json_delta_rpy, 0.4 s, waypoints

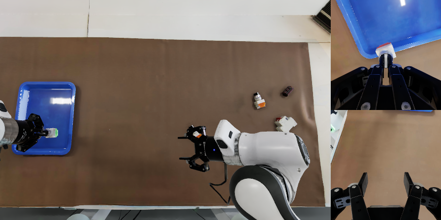R 411 -68 229, -4 70 -71, 100 6 0, 66. L 461 444 177, -1 -2 -100, 95 -30 0, 9. Camera 454 2 875, 14 -2 -99, 0 -100 2

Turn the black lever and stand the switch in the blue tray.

{"right": {"position": {"x": 0.8, "y": 0.3, "z": -0.8}, "grip": 0.74}, "left": {"position": {"x": 16.5, "y": 54.3, "z": -25.3}, "rotation": {"roll": 1.3, "pitch": -0.4, "yaw": -1.3}, "grip": 0.01}}
